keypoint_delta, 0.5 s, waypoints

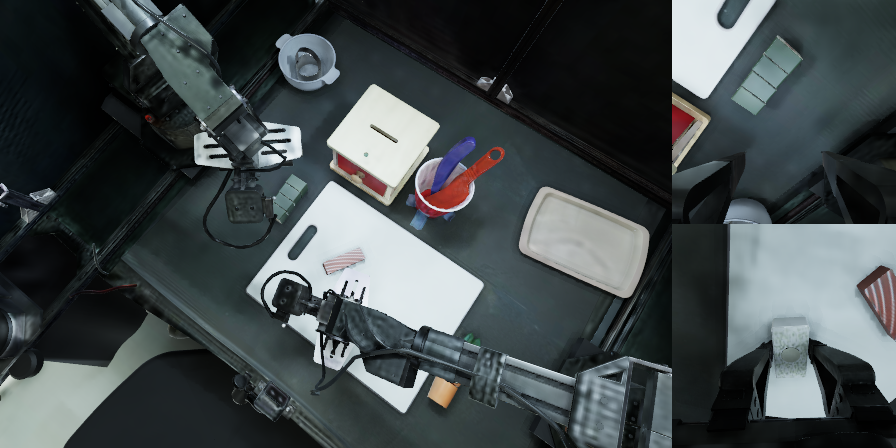R 7 682 -9, -1 100 0, 34 0 94, 36. L -131 567 251, -1 99 15, -100 0 -7, 59. Camera 703, -2 97 24, 100 2 0

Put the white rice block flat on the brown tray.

R501462500513500534488500467 L500500500496500499505500500
